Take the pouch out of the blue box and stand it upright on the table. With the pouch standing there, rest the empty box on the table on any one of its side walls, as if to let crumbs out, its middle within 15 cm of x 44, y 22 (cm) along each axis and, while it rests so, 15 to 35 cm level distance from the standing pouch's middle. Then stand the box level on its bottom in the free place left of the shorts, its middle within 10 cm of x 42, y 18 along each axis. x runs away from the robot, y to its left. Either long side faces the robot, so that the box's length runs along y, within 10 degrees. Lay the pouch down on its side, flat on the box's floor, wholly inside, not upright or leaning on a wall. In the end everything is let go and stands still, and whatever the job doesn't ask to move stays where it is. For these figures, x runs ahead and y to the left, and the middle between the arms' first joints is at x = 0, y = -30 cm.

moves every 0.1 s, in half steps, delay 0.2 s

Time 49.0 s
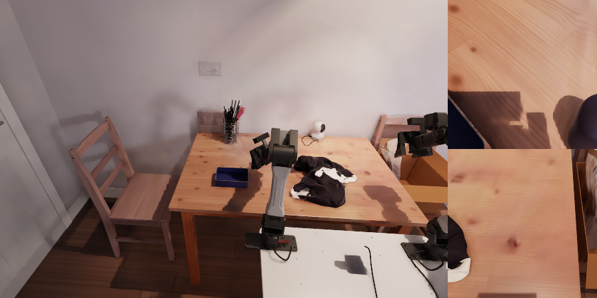C533 R702651474505569572600499494074 L543690509448562559575501566074

L539460516514538507500
L533462514513532506500
L529464509513530506500
L527466508511528505500
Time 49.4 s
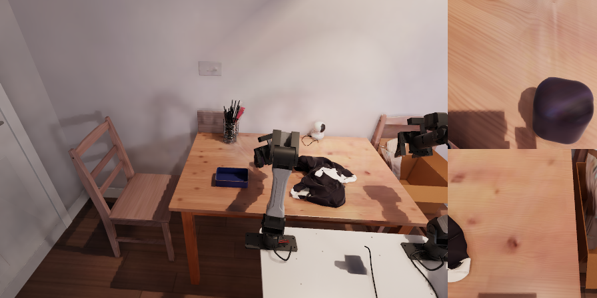C533 R702651474505569572600499494074 L550689510461560570587500549074

L523466507511522505500
L523466507511522505500
L524466505511522505500
L518468504509518504500
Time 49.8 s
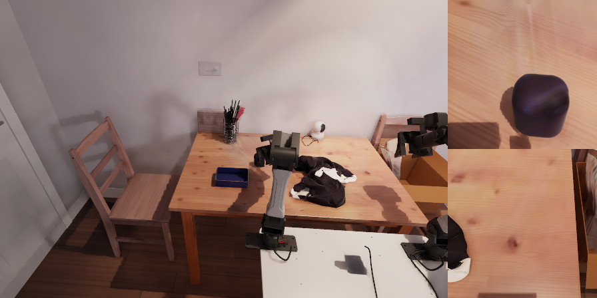C533 R702651474505569572600499494074 L553688511468558575592500540074

L512468503509512504500
L507468503507508503500
L504470502507506503500
L504470502507506503500
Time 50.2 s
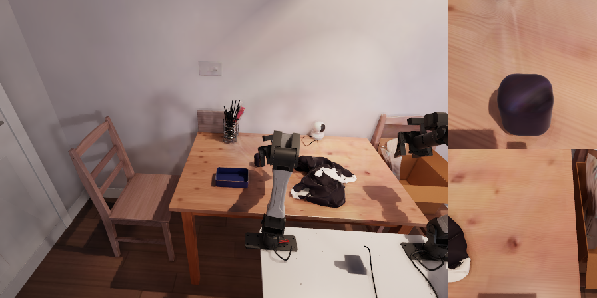C533 R702651474505569572600499494074 L555688511472557577594500534074

L502470501507506503500
L502474501505504503500
L502484501
hold
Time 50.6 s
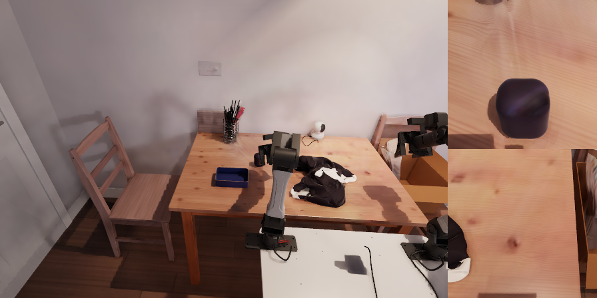C533 R702651474505569572600499494074 L555685511473555579595500532074

hold
hold
hold
L497510507505498503500
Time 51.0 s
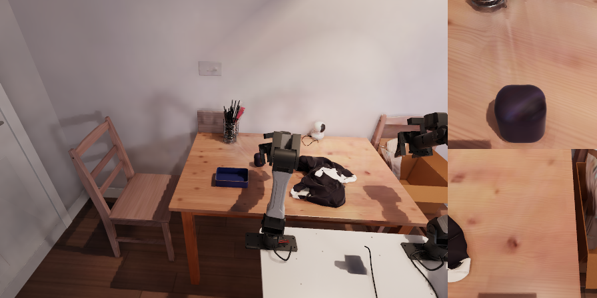C533 R702651474505569572600499494074 L555684511474554580595500531074

L493518514514498504500
L488532530527498508500
L483546541534496512500
L476552560542494515500
L472548569545492517500
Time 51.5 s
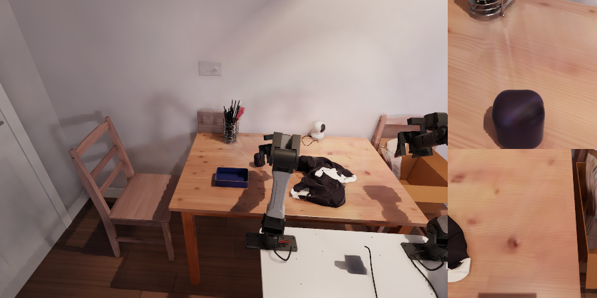C533 R702651474505569572600499494074 L555684512475549583595499530074

L475520559541492512500
L473498558538492509500
L472484555534492507500
L470494554530492507500
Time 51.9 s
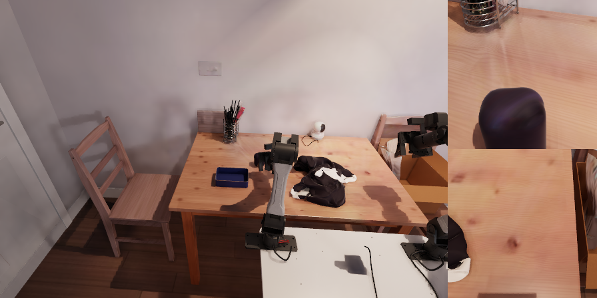C533 R702651474505569572600499494074 L554696520473533590596501528074

L466506548522490506500
L466504544518490504500
L470496535514492502500
L474496532513492501500
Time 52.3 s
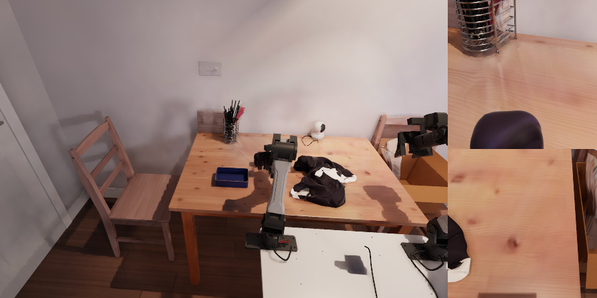C533 R702651474505569572600499494074 L553696526472521594596501528074

L475504530510492502500
L475514530508492502500
L474520527505494503500
L473520525505494503500
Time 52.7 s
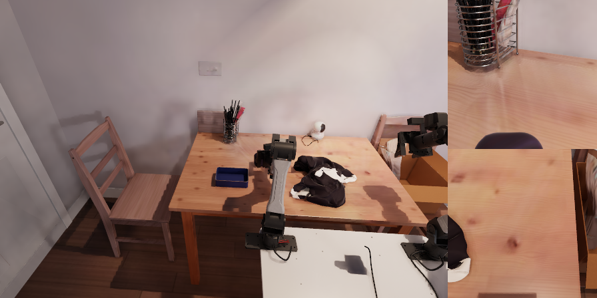C533 R702651474505569572600499494074 L552694529471515595596499529074

L475516521505494503500
L479512517504494502500
L481512513502494501500
L481512511
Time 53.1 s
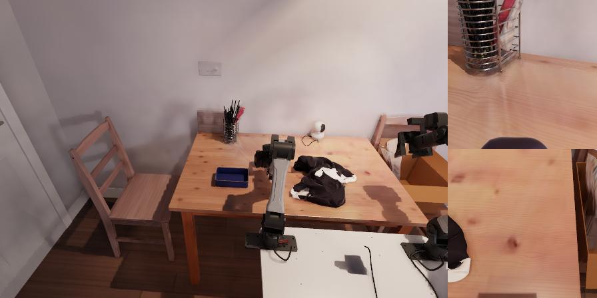C533 R702651474505569572600499494074 L551695531470512595595500530074

L481514511
L481516511
L483516508
L488512503
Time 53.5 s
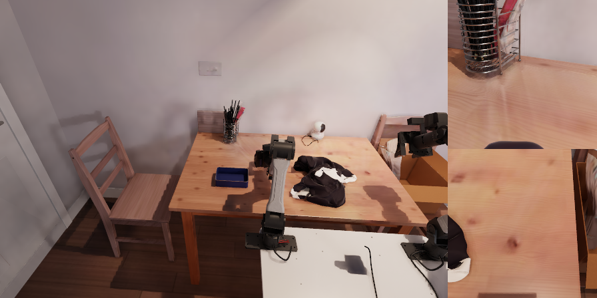C533 R702651474505569572600499494074 L551695532470511595595499530074

L496506500
hold
hold
L500500500500500500469
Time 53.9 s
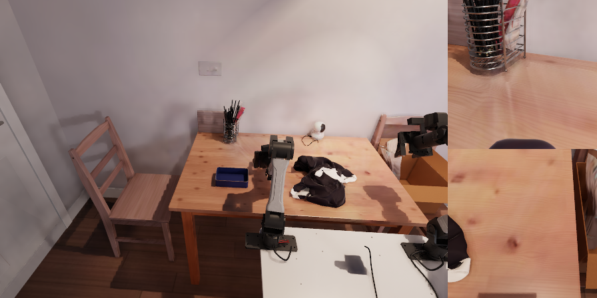C533 R702651474505569572600499494074 L549697533469512594595500532074

L500500500500500500469
L500502500500500500482
hold
hold
